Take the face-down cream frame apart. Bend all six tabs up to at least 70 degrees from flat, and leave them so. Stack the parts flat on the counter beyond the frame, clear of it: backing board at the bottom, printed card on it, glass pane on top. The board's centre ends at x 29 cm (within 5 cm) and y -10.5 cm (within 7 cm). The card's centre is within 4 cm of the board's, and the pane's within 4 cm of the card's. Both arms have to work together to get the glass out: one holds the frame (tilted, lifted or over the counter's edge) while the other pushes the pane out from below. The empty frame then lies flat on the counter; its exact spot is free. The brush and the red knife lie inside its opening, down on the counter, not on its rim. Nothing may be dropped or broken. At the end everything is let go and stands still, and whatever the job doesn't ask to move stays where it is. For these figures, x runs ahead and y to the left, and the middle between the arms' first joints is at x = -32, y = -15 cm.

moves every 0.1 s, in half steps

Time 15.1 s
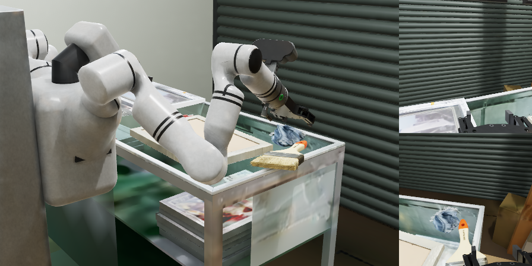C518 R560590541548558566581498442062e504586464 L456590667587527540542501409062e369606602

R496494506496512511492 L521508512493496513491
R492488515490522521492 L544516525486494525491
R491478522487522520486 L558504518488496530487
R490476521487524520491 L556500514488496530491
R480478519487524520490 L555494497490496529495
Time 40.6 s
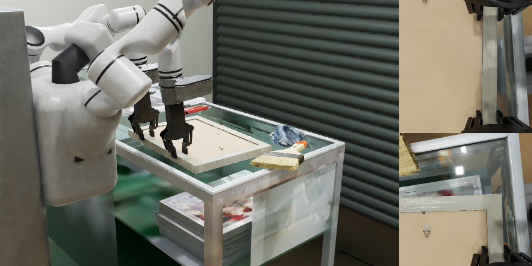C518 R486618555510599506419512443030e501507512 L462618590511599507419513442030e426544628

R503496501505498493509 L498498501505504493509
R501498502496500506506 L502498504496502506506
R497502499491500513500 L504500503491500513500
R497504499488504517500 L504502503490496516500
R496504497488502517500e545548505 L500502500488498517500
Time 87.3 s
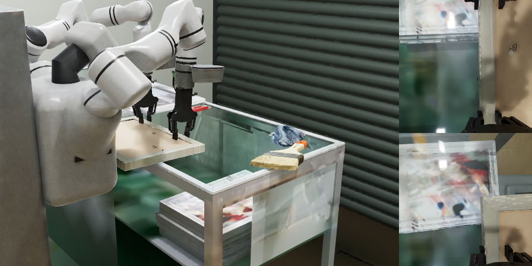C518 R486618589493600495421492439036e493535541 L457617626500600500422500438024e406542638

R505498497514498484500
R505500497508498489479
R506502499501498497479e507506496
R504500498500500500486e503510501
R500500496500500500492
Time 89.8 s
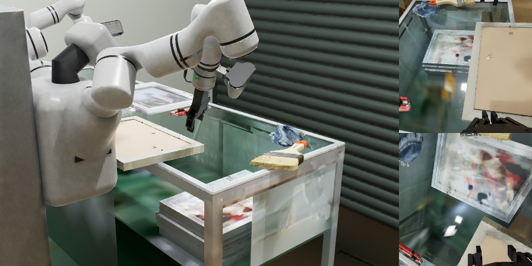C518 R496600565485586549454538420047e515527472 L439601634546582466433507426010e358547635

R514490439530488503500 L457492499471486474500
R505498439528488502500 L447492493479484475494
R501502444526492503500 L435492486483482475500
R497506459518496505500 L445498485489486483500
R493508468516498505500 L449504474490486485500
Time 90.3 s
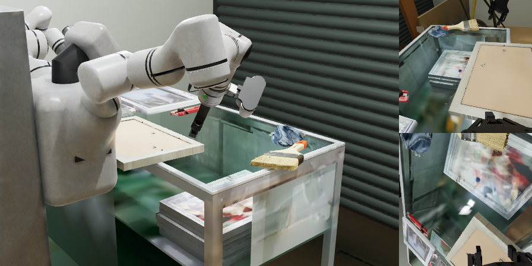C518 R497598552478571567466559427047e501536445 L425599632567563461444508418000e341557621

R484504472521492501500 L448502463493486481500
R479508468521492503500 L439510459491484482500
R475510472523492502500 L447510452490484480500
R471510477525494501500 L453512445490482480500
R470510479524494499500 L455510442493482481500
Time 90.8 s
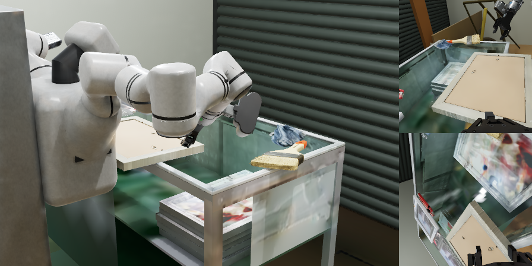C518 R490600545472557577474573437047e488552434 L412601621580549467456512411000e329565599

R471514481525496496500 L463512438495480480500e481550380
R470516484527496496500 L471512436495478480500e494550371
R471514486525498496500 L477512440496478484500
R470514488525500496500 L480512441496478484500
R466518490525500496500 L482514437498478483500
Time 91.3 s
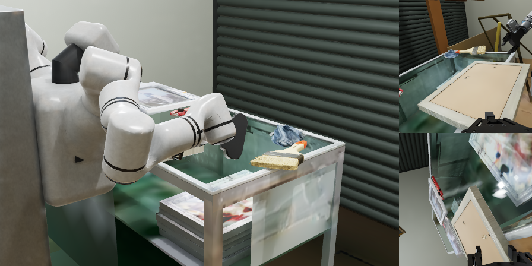C518 R481605540470541586482586453047e469569430 L405604605591536480473515405000e329574570

R463518489525498496500 L485514434498478483500
R465518488524498495500 L485514434496478484500
R463520489524500495500 L485514434496476484500
R463522489525500496500 L483514435496476484500
R460524486527498496500 L490508462497484490500
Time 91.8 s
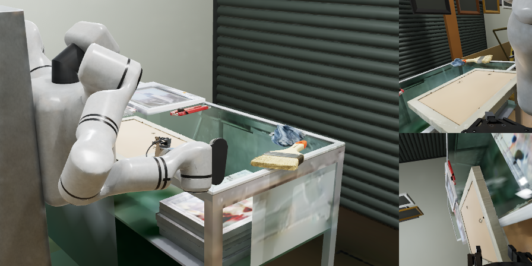C518 R470610537468523592490596473047e452580434 L400608588597524495491515402000e338577547

R461524488527498496500 L498502492498492496500
R464520491521498498500 L500498504e492480497
R483512497511500499500 L500498504e487476500
R487510497510500497500 L496500504
R486510494512500496500
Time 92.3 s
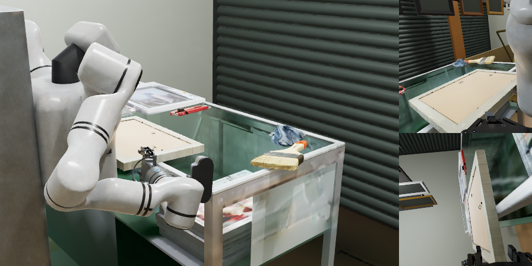C518 R463614534466510593495599487047e445586439 L400608588597523497493515401000e338575545

R484512495511500499500
R487510497508500498500
R490508498508500498500 Le489478501
R492508497506500499500 Le487476502
R492508497506500499500
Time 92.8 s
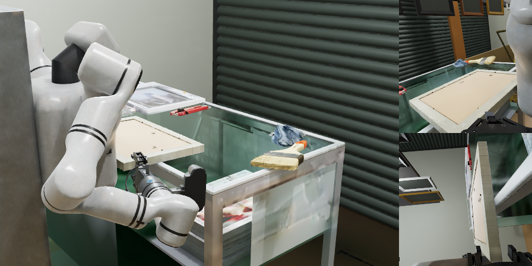C518 R459616533465504594496600494047e443589442 L400608588597523497493515401000e337573545

R492508497506500499500
R495508498506500499500
R498504501
hold
hold
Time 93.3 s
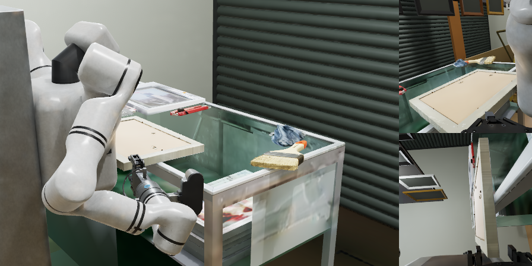C518 R458617532464501593497600498047e443590443 L400608588597523497493515401000e337573545

hold
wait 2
R497502517 L515512490497490486500
R490502534 L529526481494482474500
R486500540 L537532475491478469500
R486500540 L539530479492476470500
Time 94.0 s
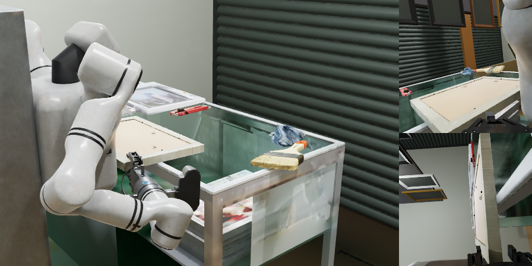C518 R456617539464501593497600498047e441592445 L405613584599508508507512401000e344579541

R492500524 L525516488495486480500e521512488
R497500508500502500460 L521512489496488482500e507506496
R503500501498502501460 L517518489494486483500
R502500499500500500465 L521520488494486483500
R500498500500500500479 L515510495496492488500
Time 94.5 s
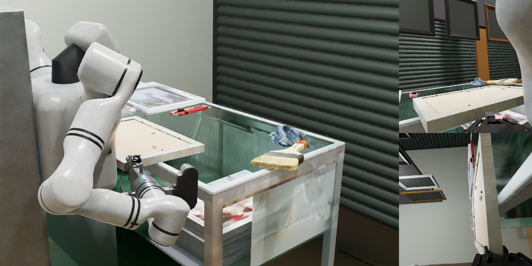C518 R455618541465502594497600497022e440592446 L410617581598494519520506402000e349584539

R500498500500500500479 L513508496497494490500e495502507
R500498500500500500479 L514508493499494489500e490500512
L508512494496494491500
L509508496496494493500
L511506495497494490500
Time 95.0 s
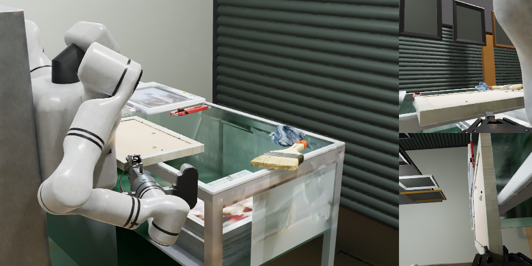C518 R455618541465502594497600497022e440592446 L412620580596487525526502403000e349585540

L513506494497496490500e495510513
L513506494497496490500e491508518
L504506498
hold
hold
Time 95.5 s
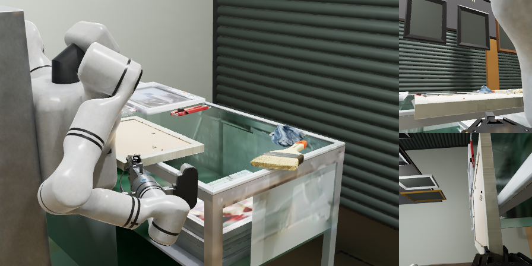C518 R455617541465502594497600497022e440592445 L414621579594483528528500404000e349587542

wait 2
R500490500497500504490
R503482501495500507490
R504464503489500514490
R507446505483500520490 Le485492510
R510442506481500521490 L527484500508500494500e493496504
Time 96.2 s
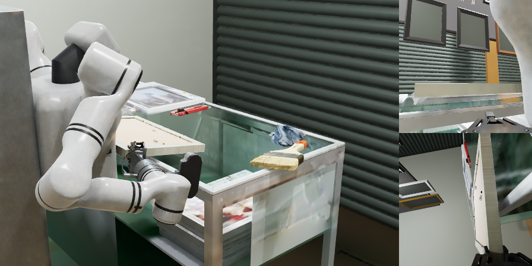C518 R456609542464506593484598487022e441588441 L415620578594481528528501404000e348587543

R513446507483500520490 L550474502515500490500
R509466504490500512490 L543474501513500491500
R504480504494500505490 L545472500513500489500
R504484504495500507490 L555466502516500488500
R504488503 L545472500511500490500e501506506
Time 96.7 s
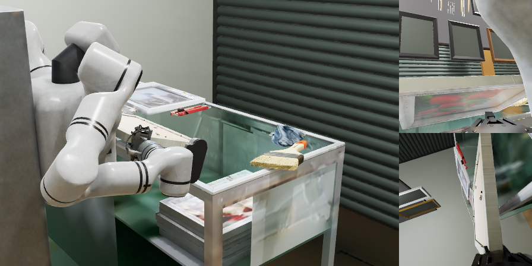C518 R458601543463510592475595479022e445583437 L426613579592470524528510405000e352589542

R503496501 L546472502513498489500e496506511
L553468503516500488500
L543474501511500490500
L538476514504500496500
L538476526e487496509
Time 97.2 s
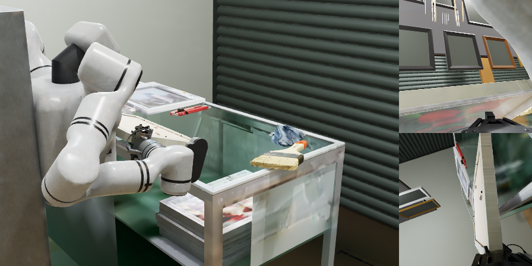C518 R458601543463511592475594479022e445583436 L437607581590463521529516406000e353591543

L529480522e481496516
L507490514
L495494513
L494494514
L494494514
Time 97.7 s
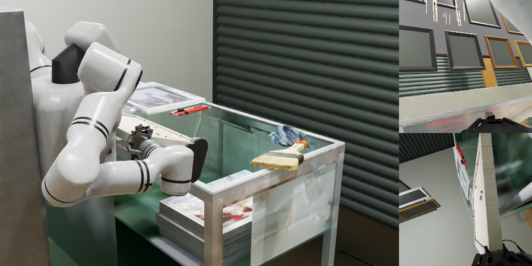C518 R458601543463511592475594479022e445583436 L438605585591463521529517406000e349590545

L495492516e477496525
L495490516e474496529
L499488512
L503486510
L504488507
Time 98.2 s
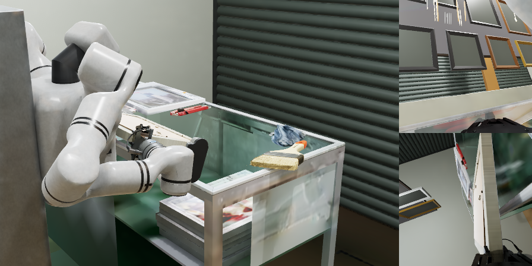C518 R458601543464510593474594479022e445583436 L438604588591463521528517406000e346590549

L504488504
L508486503
L510484502e489494510
L510486502e487494511
L507484501
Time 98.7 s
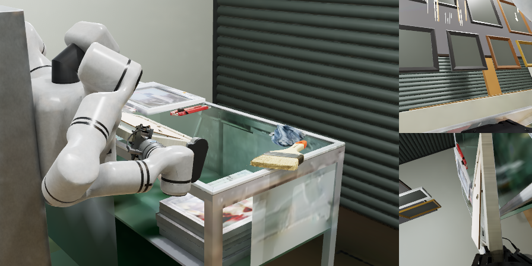C518 R458601543464510593474594480022e445583436 L439602589591464521529517406000e345589550

L504490500
L502494499
L502494499
L502494499
L502496499
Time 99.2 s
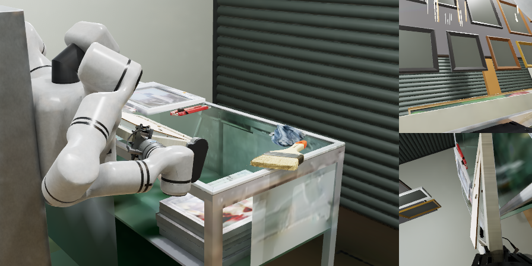C518 R458601543464510593474594480022e445583437 L440601589591463521529517406000e344589550

hold
hold
hold
hold
L514492506
L527486513
